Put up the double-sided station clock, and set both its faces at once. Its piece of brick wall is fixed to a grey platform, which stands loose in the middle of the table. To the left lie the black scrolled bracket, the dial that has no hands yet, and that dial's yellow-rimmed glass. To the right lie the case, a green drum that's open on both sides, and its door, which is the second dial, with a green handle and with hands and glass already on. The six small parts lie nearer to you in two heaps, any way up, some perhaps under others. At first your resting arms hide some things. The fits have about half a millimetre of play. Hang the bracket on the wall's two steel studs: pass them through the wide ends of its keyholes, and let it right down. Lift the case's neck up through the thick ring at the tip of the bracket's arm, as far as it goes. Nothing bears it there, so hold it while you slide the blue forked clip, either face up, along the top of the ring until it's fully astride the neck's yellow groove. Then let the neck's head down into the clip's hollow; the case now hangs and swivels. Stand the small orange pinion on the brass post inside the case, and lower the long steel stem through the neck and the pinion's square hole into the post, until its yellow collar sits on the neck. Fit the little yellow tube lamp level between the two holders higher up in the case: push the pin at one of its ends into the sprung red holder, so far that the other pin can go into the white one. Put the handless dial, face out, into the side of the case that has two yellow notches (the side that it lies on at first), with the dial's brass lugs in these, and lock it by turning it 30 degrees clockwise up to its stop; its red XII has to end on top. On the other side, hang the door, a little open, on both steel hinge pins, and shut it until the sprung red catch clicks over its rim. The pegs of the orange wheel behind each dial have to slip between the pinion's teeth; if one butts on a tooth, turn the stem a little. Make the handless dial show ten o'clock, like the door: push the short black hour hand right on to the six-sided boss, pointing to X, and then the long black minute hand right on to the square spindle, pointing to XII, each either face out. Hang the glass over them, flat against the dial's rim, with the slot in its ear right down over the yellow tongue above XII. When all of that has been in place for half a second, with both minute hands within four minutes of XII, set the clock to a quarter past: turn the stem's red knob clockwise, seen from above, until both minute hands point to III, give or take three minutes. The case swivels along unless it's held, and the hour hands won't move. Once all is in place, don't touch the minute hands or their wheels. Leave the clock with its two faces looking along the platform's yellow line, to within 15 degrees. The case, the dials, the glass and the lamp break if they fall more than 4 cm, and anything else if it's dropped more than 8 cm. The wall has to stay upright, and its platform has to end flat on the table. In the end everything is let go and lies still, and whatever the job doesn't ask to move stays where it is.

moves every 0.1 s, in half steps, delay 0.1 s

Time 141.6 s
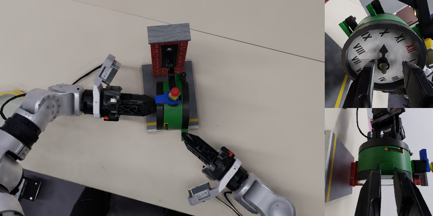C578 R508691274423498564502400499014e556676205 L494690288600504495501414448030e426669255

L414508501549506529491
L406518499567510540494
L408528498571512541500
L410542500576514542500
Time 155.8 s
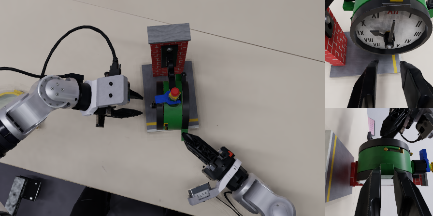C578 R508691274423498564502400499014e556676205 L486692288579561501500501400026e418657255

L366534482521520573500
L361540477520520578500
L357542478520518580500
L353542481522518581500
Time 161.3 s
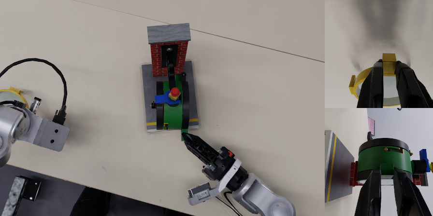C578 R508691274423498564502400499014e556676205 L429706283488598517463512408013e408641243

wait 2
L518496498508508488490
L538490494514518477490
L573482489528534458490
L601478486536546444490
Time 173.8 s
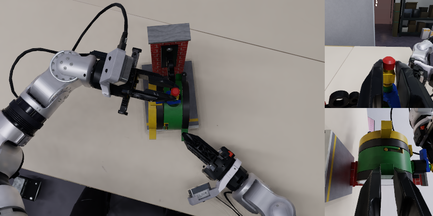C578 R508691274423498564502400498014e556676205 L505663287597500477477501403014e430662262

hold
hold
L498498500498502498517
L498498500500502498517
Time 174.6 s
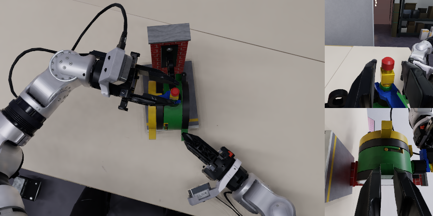C578 R508691274423498564502400498014e556676205 L504663287597500476476500403029e430662262

hold
L502498500500484500500
L502498502500466500500
L502498498500440500500
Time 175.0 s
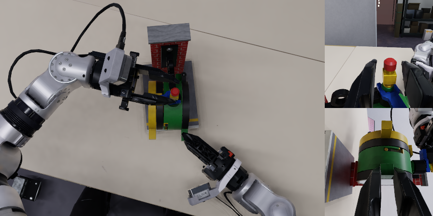C578 R508691274423498564502400498014e556676205 L504663288598500482482500402029e428663260

L504496497500420498500
L503492493500412498500
L503488493502410498500
L500492498502406500500
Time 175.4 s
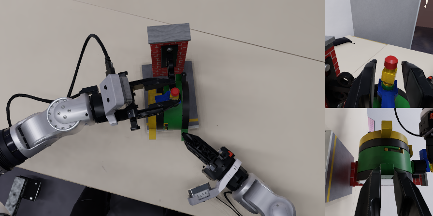C578 R508691274423498564502400498014e556676205 L505663289593500536536498407029e422666253

L496500499502404502500
L495508497501422504500
L490510500501438506500
L488510502501462506500e543530501
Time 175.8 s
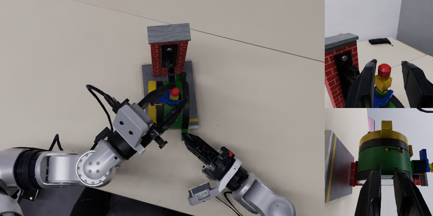C578 R508691274423498564502400498014e556676205 L505661289566499575575497434029e429673254

L492508500503482505500
L492506502503494505471
L496504501502498502471
L498504498500498502484
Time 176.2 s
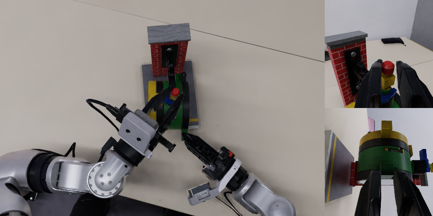C578 R508691274423498564502400498014e556676205 L505662289560500580580499440015e433675254

L498504498500498502486
L498504498500500502486
L500504498500500500486
L500502498500510500490
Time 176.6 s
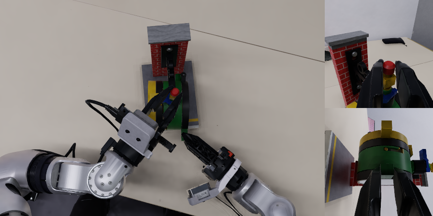C578 R508691274423498564502400498014e556676205 L504662289560500580580499440014e433675254

L500504498500520502490
L502502498500536502490
L504502497498548500490
L504502497498554498490
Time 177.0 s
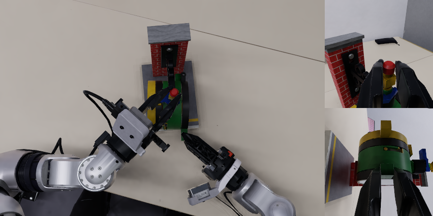C578 R508691274423498564502400498014e556676205 L504662289570499571571501430014e427673253

L502502498498556498490
L502502498498556498490
L500502498498556500490
L500502498496556501490
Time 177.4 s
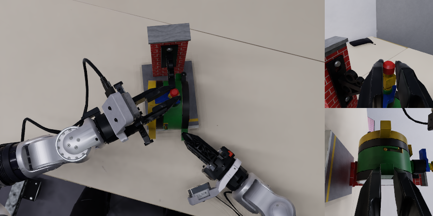C578 R508691274423498564502400498014e556676205 L505662288590499544544502410014e420667252

L500504498496556501490
L498504498496556501490
L498504498496556501490
L498504500496556501490
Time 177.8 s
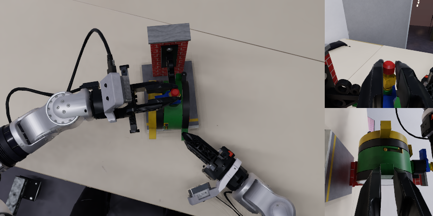C578 R508691275423498564502400498014e556676205 L505662288599500512512502401014e422664255

L496504499496556501490
L496504499496546501490
L496504499498536500490
L496504501498520500490
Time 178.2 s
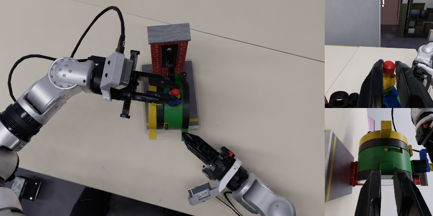C578 R508691274423498564502400498014e556676205 L505662287598499479479501402014e429663261

L496504501498510502490
hold
hold
hold
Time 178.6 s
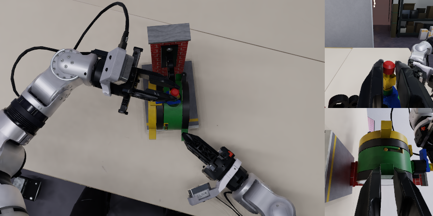C578 R508691274423498564502400498014e556676205 L505662287597499475475501403014e431662262

hold
hold
hold
hold
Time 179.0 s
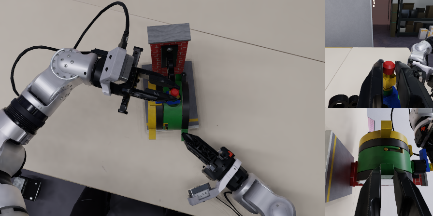C578 R508691274423498564502400498014e556676205 L505662287597500474474501403014e431662262

R500500500500500500515 L500502502498500500515
R500500500500500500515 L500500500498500500515
R500498500500500502512 L500500500500500500512
R498494500 L502482502505498493500
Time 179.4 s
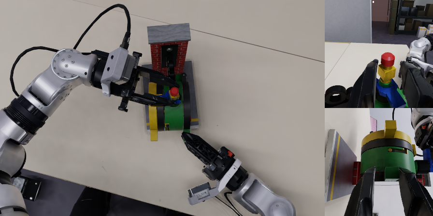C578 R508692275423500564500400500027e556676205 L504665287596503474474497403026e431662262

R498494500 L502484502505500493500
R498496500 L502486502503500493500
R500496500 L500492502
R518496500 L483494506
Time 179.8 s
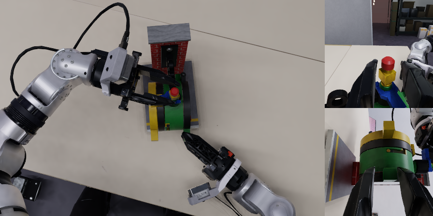C578 R508692274423499564501400499027e556676205 L504663287597501474474500403027e431662262

R537498503 L465498509
R558498507500502500528 L448510515500500500522
R565496509500502500528 L444518515500498500522
R559498510500502500516 L450520514500498500513
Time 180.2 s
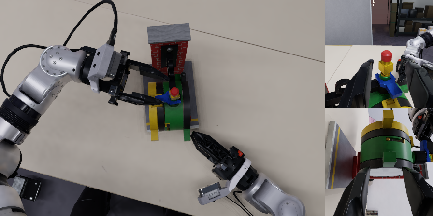C578 R515692275423499564501400499053e558673206 L497664289597500474474500403047e429662261

R551498508 L458518513
R542500506 L466516511
R536502505 L471516510
R527502505 L475514507
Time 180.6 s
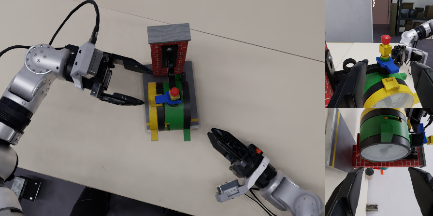C578 R522692276423498564502400499055e559671208 L492666291597499474474500403049e428663260

R523502503 L479512506
R523502503 L480512504
R523502503 L483512506
R523502503 L482512504
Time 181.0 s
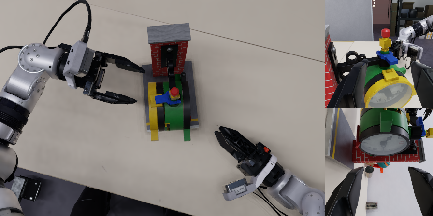C578 R525692277423497564502400499055e560670210 L489667291597499474474501403049e428663260

R519502502 L485510505
R513500502 L492508502
R509500502 L496506501
R507500503 L500504498
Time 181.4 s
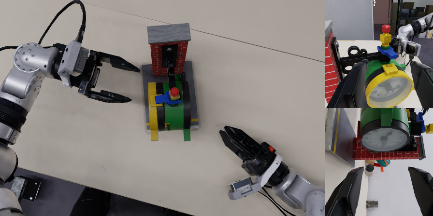C578 R527692277423498564502400499055e560670211 L487668292597500475475501403049e427663260

R504500501 L500504498
R504500501 L500504498
R504500501
R504500501
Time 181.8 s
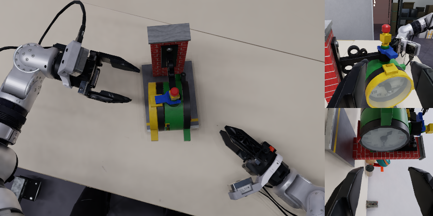C578 R528692277423498564502400499055e560669211 L487669292597499475475500403049e427663260

hold
hold
hold
hold
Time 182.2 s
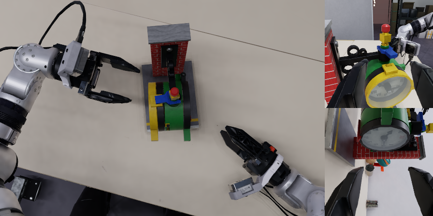C578 R528692277423498564502400499055e560669211 L487669292597500475475500403049e427663260

hold
hold
hold
hold
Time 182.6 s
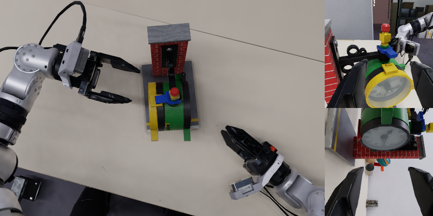C578 R528692277424498564501400499055e560669211 L487669292597500475475500403049e427663260

hold
hold
hold
hold
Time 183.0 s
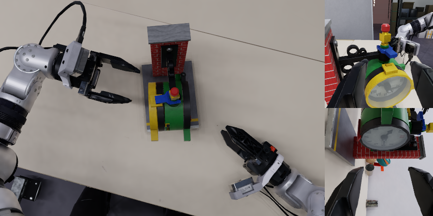C578 R528692277424498564501400499055e560669211 L487669292597500475475500403049e427663260

done
